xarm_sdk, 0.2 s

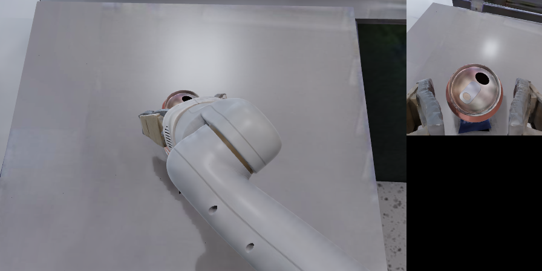R 687 60 116, 67 25 -70, 36 -93 0, 108. Camera 153 -10 926, 52 4 -85, 7 -100 0
arm.set_servo_cartesian([686.5, 60.1, 116.4, 179.6, -45.8, 21.0])
arm.set_gripper_position(511)

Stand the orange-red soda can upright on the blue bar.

arm.set_servo_cartesian([686.5, 60.1, 116.4, 179.7, -45.9, 21.0])
arm.set_gripper_position(526)
